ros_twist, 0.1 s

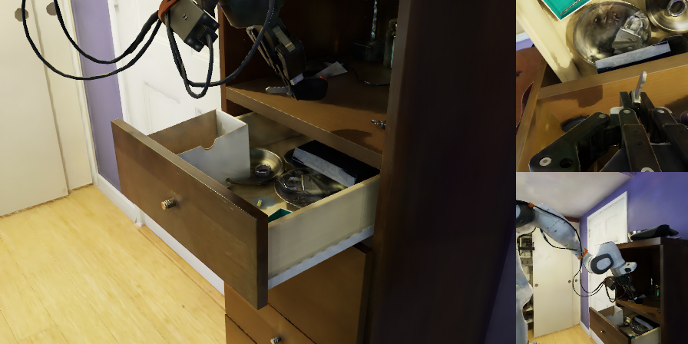R 563 -103 282, 47 -11 -88, 24 97 1, 11. Camera 124 -642 513, 51 73 -46, 82 -57 0

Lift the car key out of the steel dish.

twist: {linear: {x: 0.107, y: 0.035, z: -0.016}, angular: {x: 0.00, y: 0.04, z: -0.06}}
gripper: {position: 0.000}
